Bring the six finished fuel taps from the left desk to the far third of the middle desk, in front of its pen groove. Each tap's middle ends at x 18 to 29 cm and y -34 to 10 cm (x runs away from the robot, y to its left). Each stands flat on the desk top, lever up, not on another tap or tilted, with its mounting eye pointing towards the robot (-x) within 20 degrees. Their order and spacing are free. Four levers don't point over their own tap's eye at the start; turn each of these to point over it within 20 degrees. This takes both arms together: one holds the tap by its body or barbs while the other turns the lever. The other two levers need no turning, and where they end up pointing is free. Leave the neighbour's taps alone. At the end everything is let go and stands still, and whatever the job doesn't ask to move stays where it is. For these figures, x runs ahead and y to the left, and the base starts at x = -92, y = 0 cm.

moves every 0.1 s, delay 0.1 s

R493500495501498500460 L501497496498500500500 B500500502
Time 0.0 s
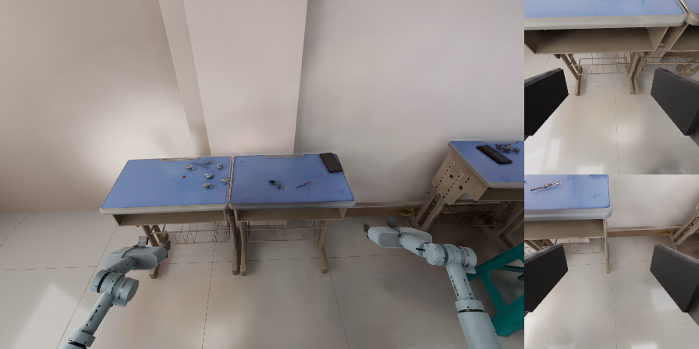C541 R607690392503566575600500496088e609651245 L401700382501566575600499500088e395654235 E500541

R488498492502496499460 L503494493496501500500
R473499481503492499460 L504485486493500500500
R459499472504489499469 L505479478489500500500
R450501465504487499482 L507473475487501500500
R446500463505485500494 L507471473486501500500
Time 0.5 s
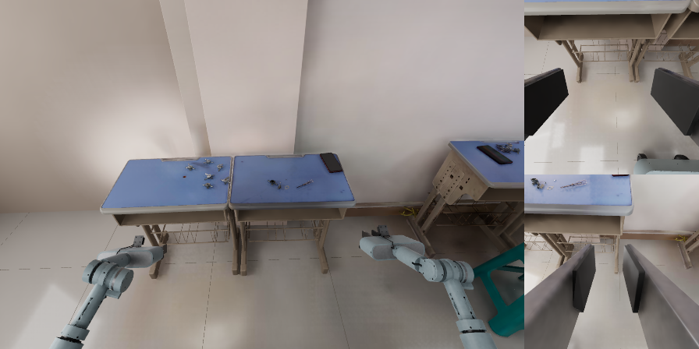C541 R590690381490562578599501511024e610652234 L401693372499579562600500502088e394653240 E500541

R445501461505485500500 L507470474487501500500
R446501461504485500500 L506471474486501500500
R444501461504485501500 L506471474486501500500
R445500461505485501500 L507470475487500499500
R448502463504486500500 L506472476487500499500
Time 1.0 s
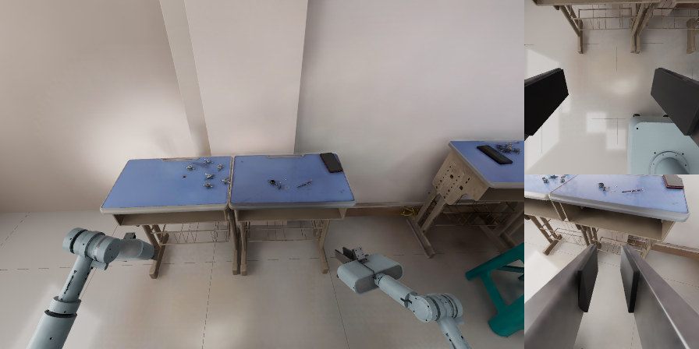C541 R559690362467554578593502537023e614652219 L402679356498593537600501503088e394651252 E500541

R453501466504487500500 L506474478488501500500
R467500476503491501500 L505482486492501500500
R481501485502494500500 L505489493496501499500e512497512
R492501493501497499500 L503495497e510499504
R498501497 L503498499
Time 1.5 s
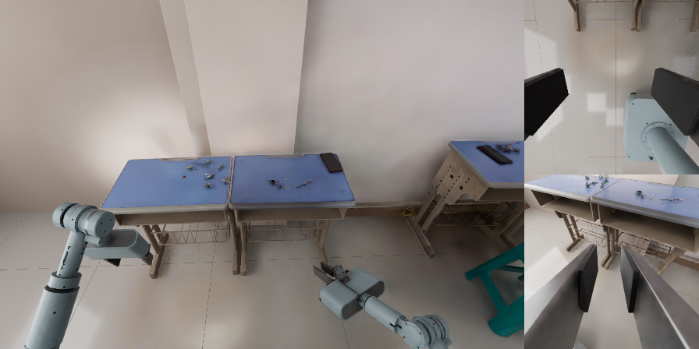C541 R544690351456550574587502550023e618650215 L404671348499597524600500503088e398649262 E500541

L502500500
L502500500
L502500500
L503500500
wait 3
B505499501
B510498501
B515497500
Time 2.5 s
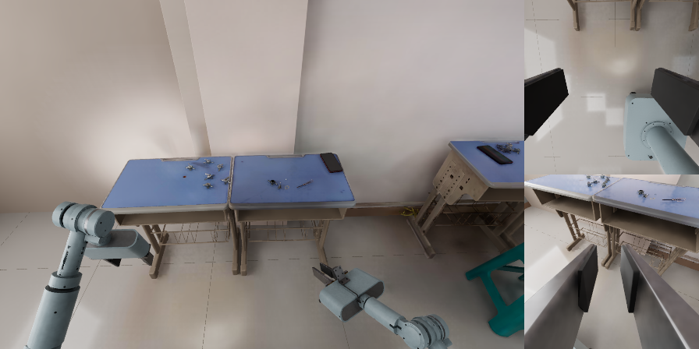C541 R544690352456551574587502550023e619650215 L404671349499597524600500502088e399649263 E500541

B518497500
B519496501
B519496501
B519496500
B519496500
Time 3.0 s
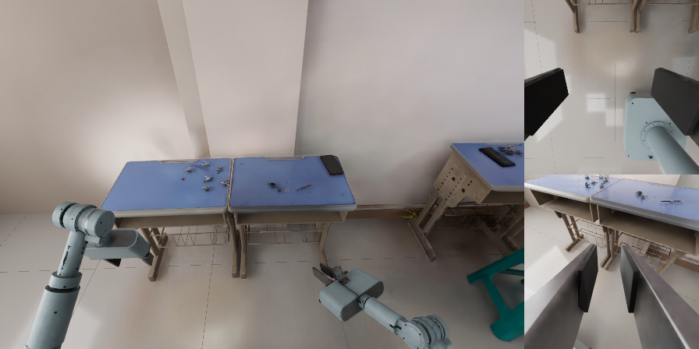C541 R542689353455551574586502551023e618650217 L402670349499597524600500503088e397648263 E500541

B519496500
B519496501
B519496501
B519496501
B519496500
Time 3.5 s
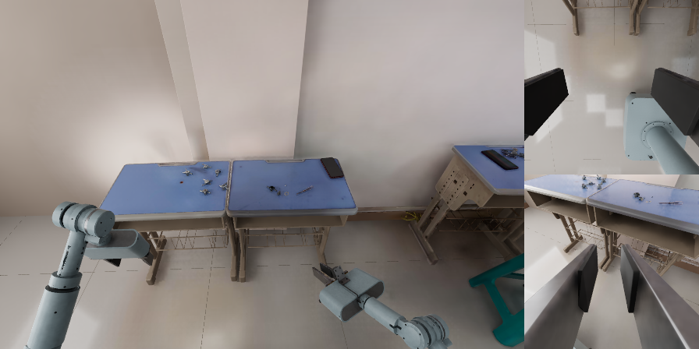C542 R541692352455551573586502552023e618653216 L402673346499597524600500504088e398652260 E500541

B519496500
B519496501
B519496501
B518496501
B518496500
